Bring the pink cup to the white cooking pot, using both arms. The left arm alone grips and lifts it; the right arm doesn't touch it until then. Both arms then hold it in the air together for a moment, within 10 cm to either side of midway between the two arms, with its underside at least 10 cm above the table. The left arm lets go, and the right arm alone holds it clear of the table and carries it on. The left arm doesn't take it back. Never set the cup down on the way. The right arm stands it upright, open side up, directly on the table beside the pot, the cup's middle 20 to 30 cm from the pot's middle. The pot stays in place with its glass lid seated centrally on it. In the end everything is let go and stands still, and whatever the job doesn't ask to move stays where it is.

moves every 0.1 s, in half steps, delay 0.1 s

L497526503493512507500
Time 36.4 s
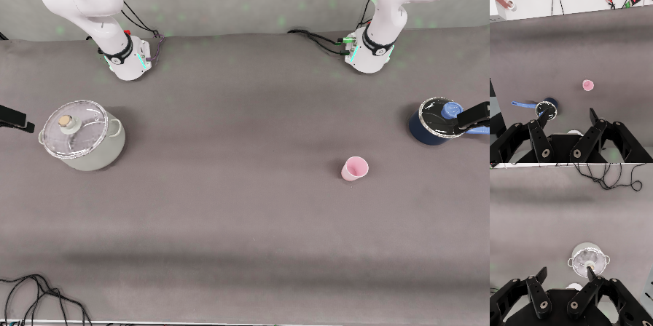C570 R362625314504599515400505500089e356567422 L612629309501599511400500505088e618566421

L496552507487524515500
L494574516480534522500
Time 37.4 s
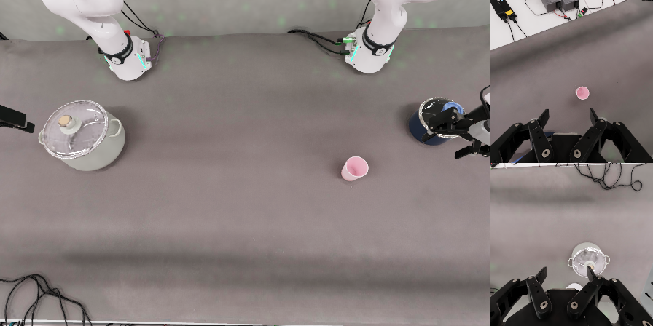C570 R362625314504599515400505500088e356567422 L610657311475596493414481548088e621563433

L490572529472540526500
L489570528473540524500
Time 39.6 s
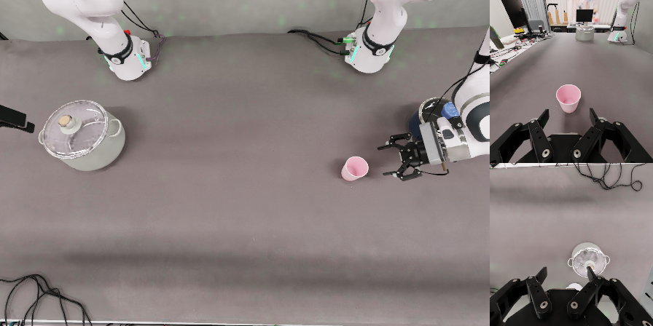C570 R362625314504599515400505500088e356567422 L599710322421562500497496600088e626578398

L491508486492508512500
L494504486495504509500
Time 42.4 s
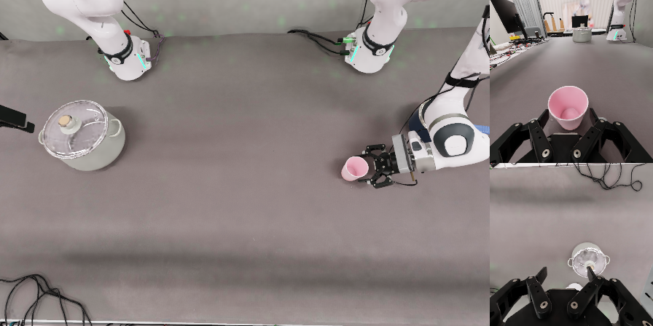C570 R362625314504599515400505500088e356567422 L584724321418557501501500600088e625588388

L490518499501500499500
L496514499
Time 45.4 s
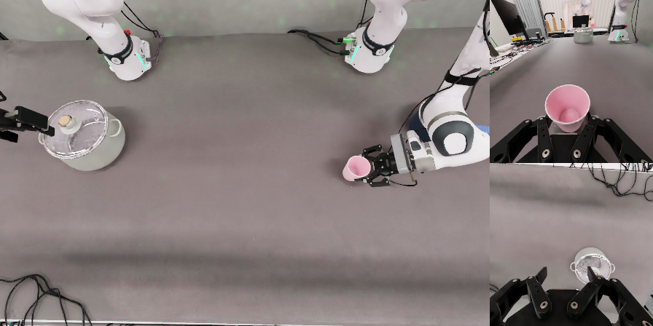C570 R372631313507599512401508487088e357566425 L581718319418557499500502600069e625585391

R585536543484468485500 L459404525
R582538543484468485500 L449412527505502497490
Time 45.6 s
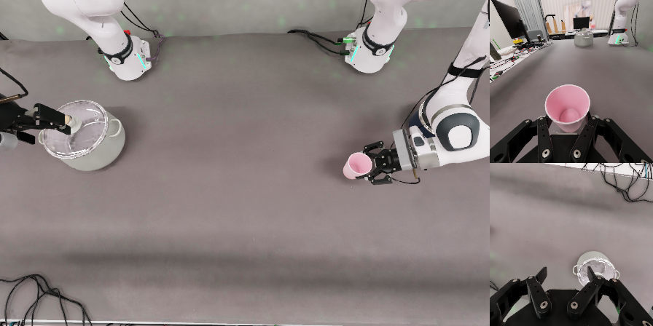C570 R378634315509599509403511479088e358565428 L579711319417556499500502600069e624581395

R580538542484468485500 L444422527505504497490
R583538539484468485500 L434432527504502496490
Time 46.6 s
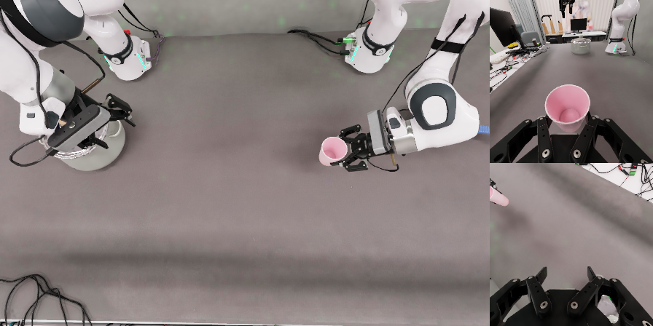C570 R410651322523597499422518440088e361563437 L553694325418558502502500600069e616572409

R581532532484468485500 L411474512
R581532529484468485500 L411476512
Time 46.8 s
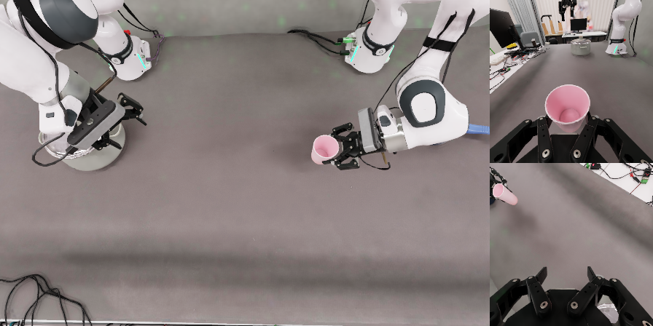C570 R417654324527596498428518433088e361563437 L547693326418558501502500600069e614571410

R580532528484470485500 L413478511
R581534526484470485500 L411478509
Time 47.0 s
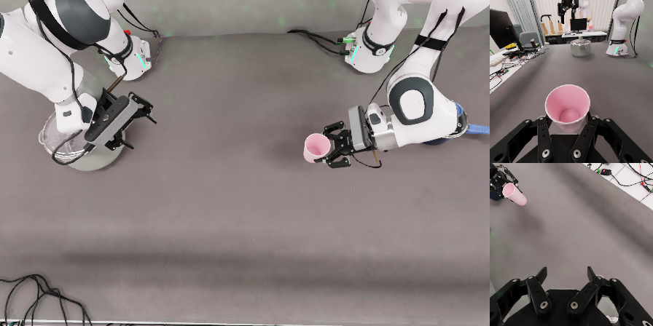C570 R423657326530595497435518427088e362563437 L540692327419558502502500600069e612571410

R584536523484468485500 L408480507
R583538521485470487500 L409478502
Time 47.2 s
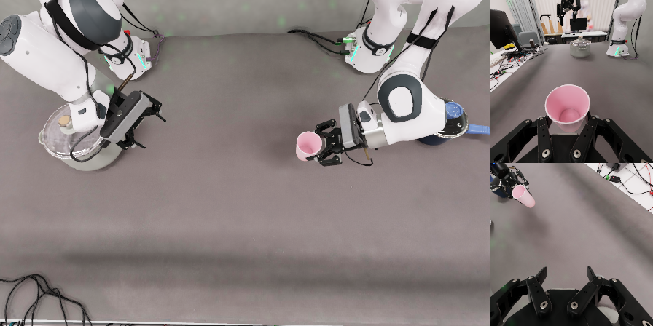C570 R429659328533594496441517421088e362563438 L534692329419558502502500600069e611571411

R587540516485468487500 L406480500
R590542513486468485500 L404482497
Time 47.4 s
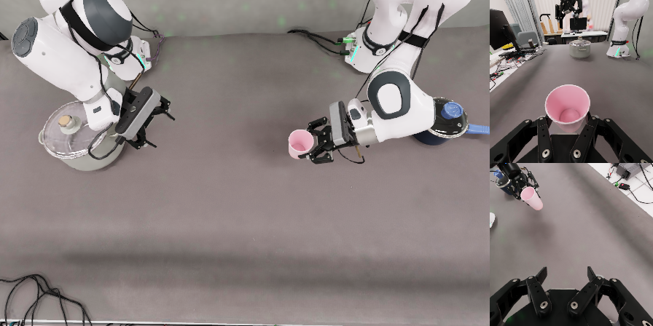C570 R435662329536593495448516416088e363564437 L528692331419559501502500600069e609571411

R589542512486470485500 L403486494
R588542509486470485500 L399490493
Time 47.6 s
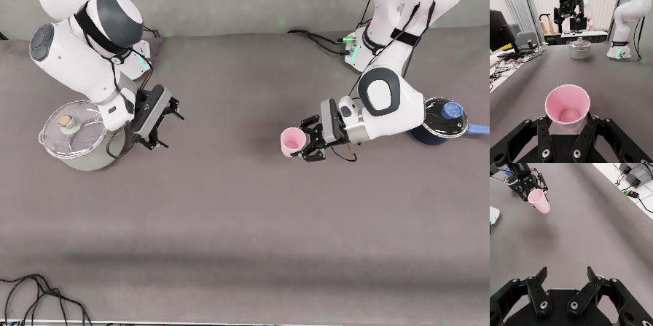C570 R441665331540592495456514411088e364564435 L522691332419559501502501600069e607571412

R590542510485468487500 L398496492
R588540509485468487500 L396500491
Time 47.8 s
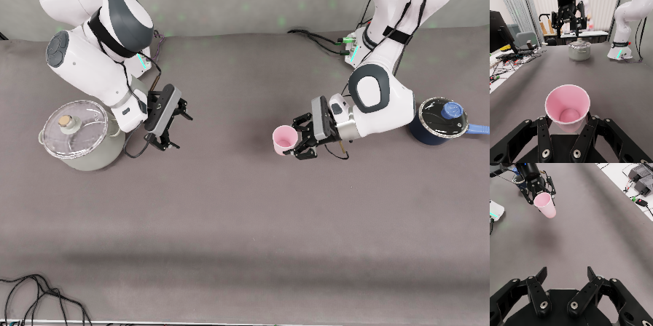C570 R447668332543590495463513408088e366565432 L516690333419559501502501600069e606571412

R593538507486468485500 L395502489
R595534504486470485500 L395502489
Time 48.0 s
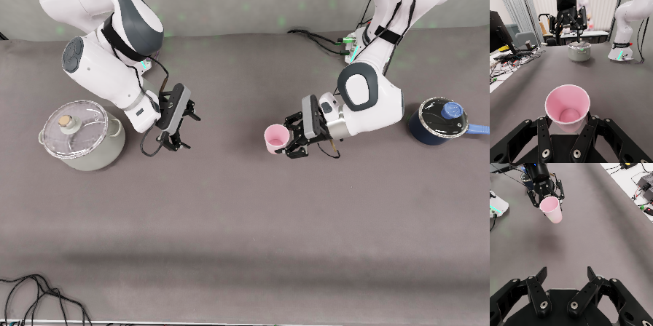C570 R453672333546589496472510405088e368566429 L510690334419559501502501600069e604572411

R594528500486472485500 L400500489
R573518496489478488500 L421500486
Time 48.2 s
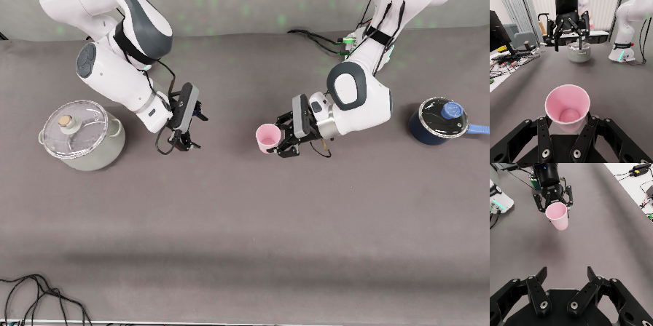C570 R459675334548587497480508402088e370567426 L504690335419559501502501600069e601573410

R565514493492482488500 L430498486
R556510491492484488500 L437498484
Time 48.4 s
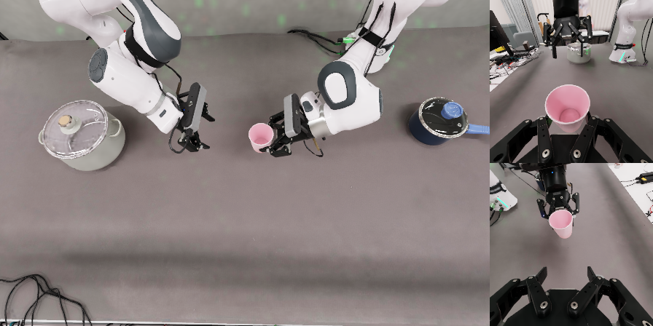C570 R464677335550586498486506401088e371568424 L499690336419559501502501600069e600575408

R553508491494486489500 L440498484
R550506491492488491500 L443498486
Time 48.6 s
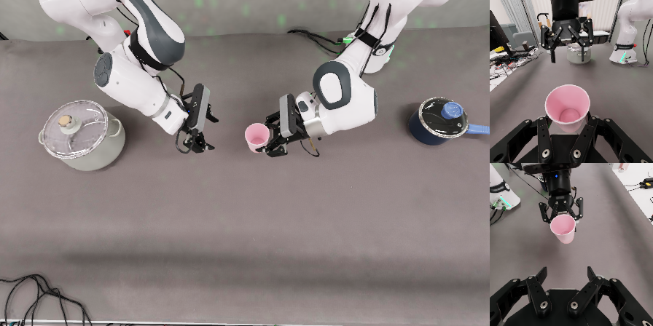C570 R467678335552586498489505401088e372568422 L497690336419559501502501600069e599575408

R546504493494490492500 L448498486
R542502495494490492500 L454498486
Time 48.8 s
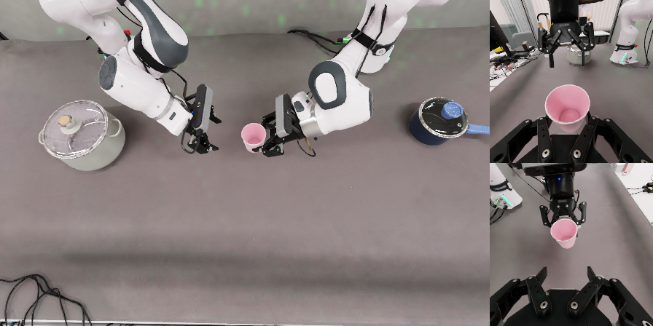C570 R470679335553585499493503400088e373569420 L493691336419559501502501600069e598576407

R538502494495492493500 L457496486
R535500494497492492500 L457496486
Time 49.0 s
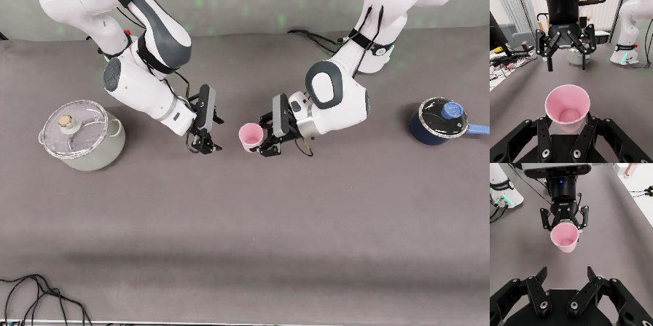C570 R472680335554584499495502400088e374570419 L491691336419559501502501600069e597576407

R535500494497494492500 L457496486
R534500492497494492500 L458496487
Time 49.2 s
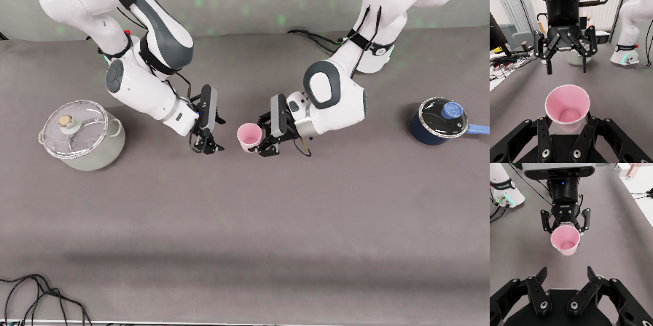C570 R473680335554584500497501400088e374570418 L490691336419559501502501600069e596577406

R528500493497496495500 L464496487
R522498493497498495500 L469496486
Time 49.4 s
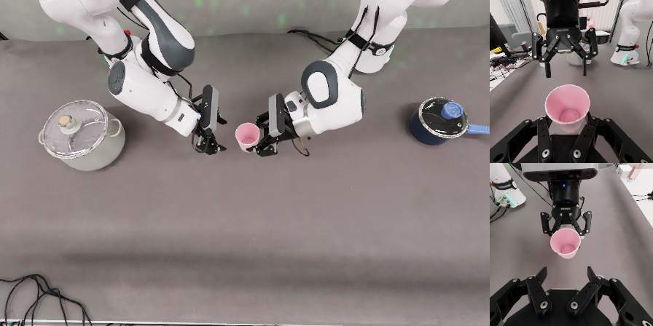C570 R474681335555584500499501400088e375571417 L489691336419559501502501600069e596577406

R519496493 L474496485
R515494495 L476496484
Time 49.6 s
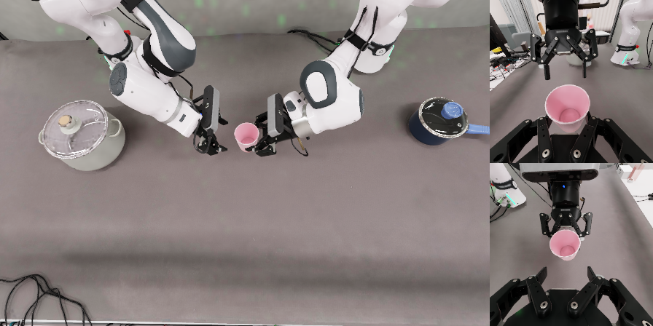C570 R475681335555583500499501400088e375571416 L488691336419559501502501600069e596577406

R515494495 L478498486
R515492495 L485500490
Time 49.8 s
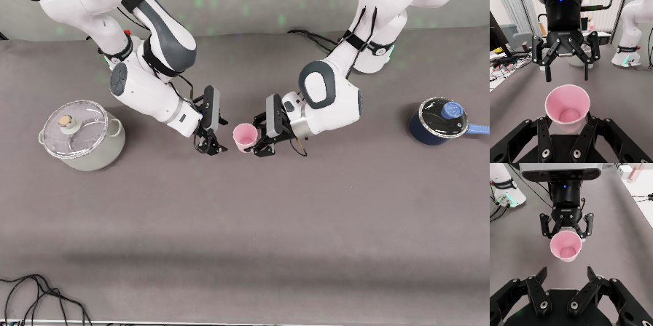C570 R475681335555583500499500400088e375571416 L487690335419558501501500600069e595578405

R514494496 L493502493
R510498498 L501502496
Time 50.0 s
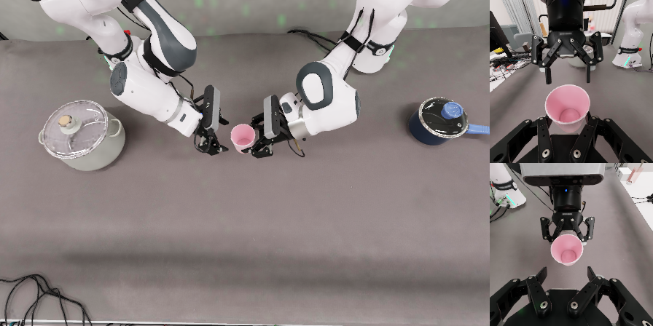C570 R476681335556583500499500400088e375571416 L485690335419558501501500600069e594579405

R504500498 L504500498
L506498500
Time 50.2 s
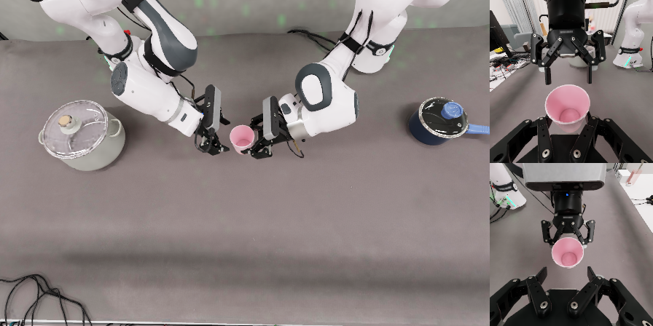C570 R477680334557582499499500400088e375571416 L485691334418558500500500600069e594579404

L503496503
L502496504
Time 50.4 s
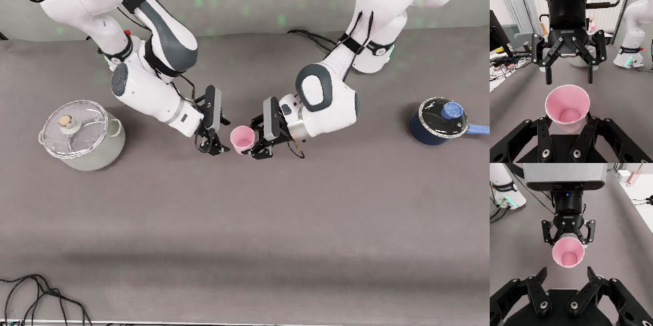C570 R477680334557582499499500400088e375572416 L485691334419558500500500600069e594579404

L502496504
L502496504
L502496504
L503496503
L503496503
R518502500 L503496503
R534504498 L503496503
R547506499 L503496503
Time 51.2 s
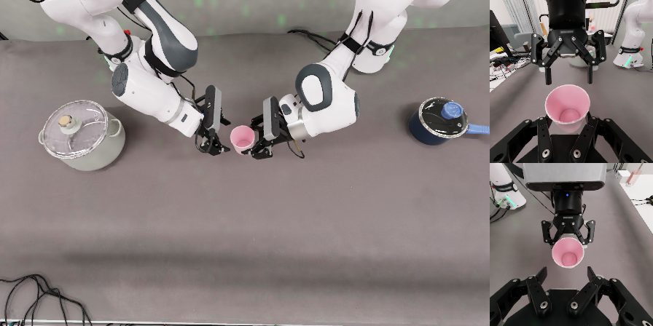C570 R478680334557582499500500400088e376572416 L485691334419558500500500600069e594579404

R540508498 L502496504
R535512497 L502498504
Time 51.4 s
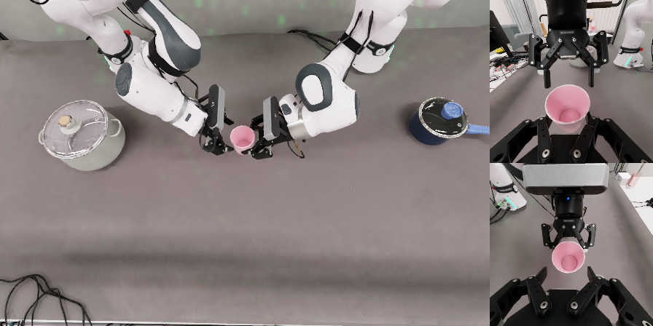C570 R481680334558582499500499400088e377572415 L485690334419558500500500600069e594579404

R528512496 L503500505
R525510496 L503502505
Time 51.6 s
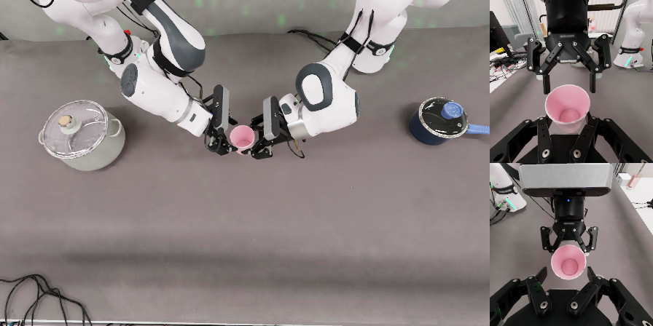C570 R483681334558581500500499400088e378573414 L485690334418558500500500600069e594579404

R524508497 L503502505
R523508499 L504502504
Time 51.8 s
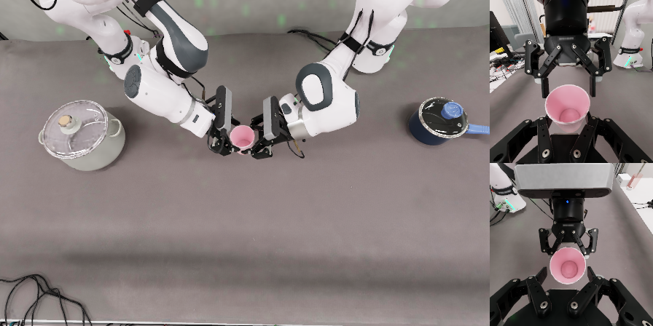C570 R485681334559581500500500400088e378574413 L485690334418558500500500600069e594579404

R521508497 L503500503
R521508497
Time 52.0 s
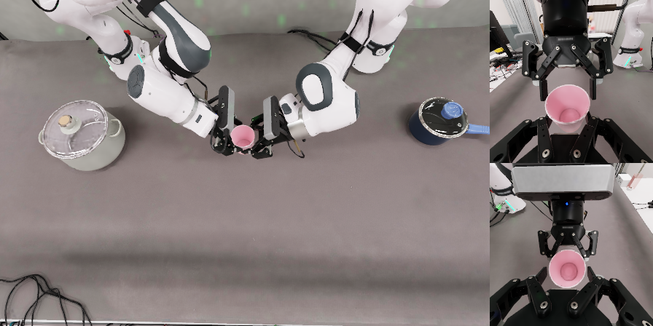C570 R487681334559581500500500400088e379575412 L485690334418558500500500600069e594579405

R515508498
R510506495
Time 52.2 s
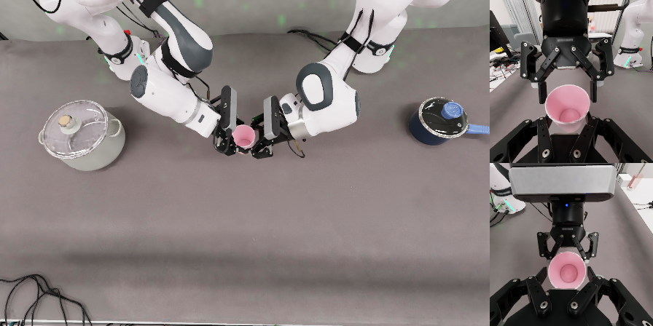C570 R488681334559581500500500400088e380575412 L485690334419558501500500600069e594579405

R504506496
R501506496
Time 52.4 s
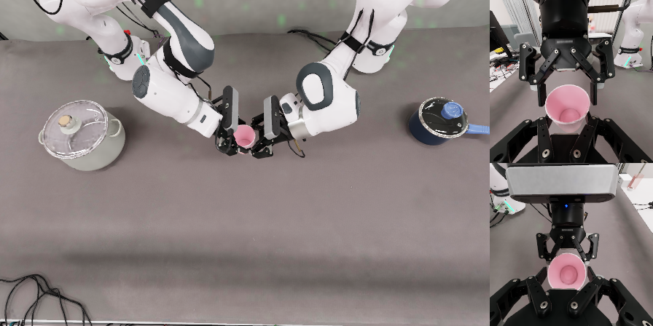C570 R489681334559581500500500400088e380575411 L485690334419558500501500600069e594579405

R500506497
R499506499
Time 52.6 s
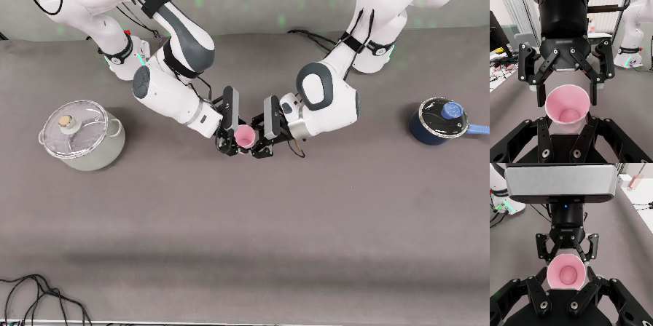C570 R489681334559581500500500400088e380575411 L485690334419558500501500600069e594579405

R499504499
hold
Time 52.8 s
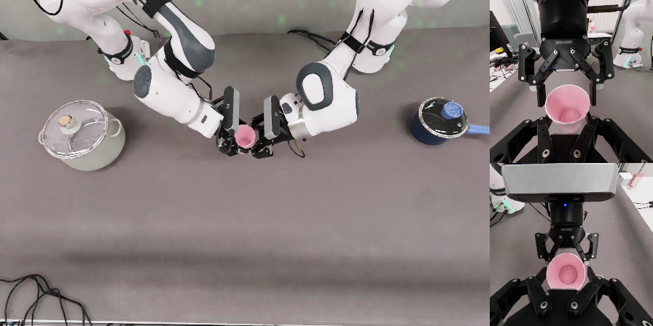C570 R489682334558582500500500400088e380576411 L485690334419558500501500600069e594579405

hold
hold
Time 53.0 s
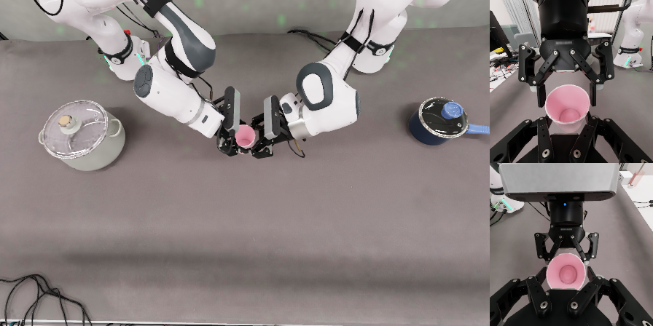C570 R489682334557582499499500400088e380576411 L485690334419558500501500600069e594579405

hold
hold
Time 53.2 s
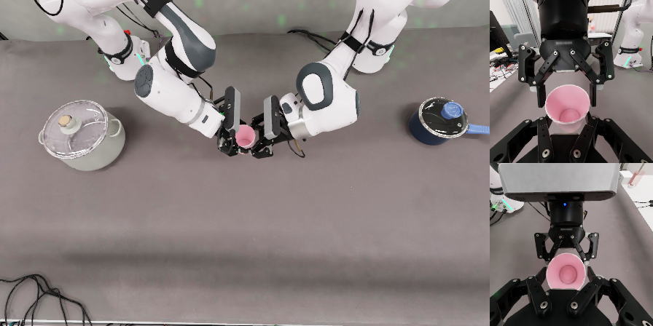C570 R489682334557582499499500400088e380576411 L485690334419558500501500600069e594579405

R500500500501500501460
R500500500501500501460
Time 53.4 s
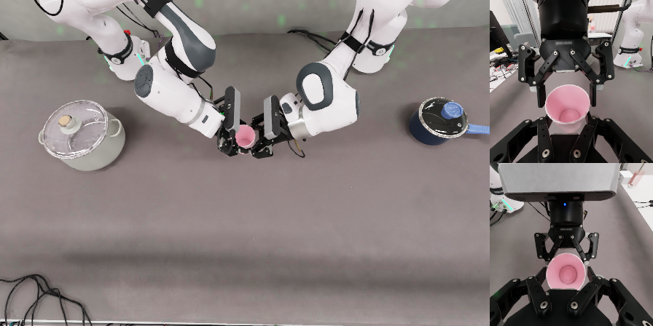C570 R489682334557582499499500400088e380576411 L485690334419558500501500600069e594579405

R500500500501500499460
R499500499501500499460
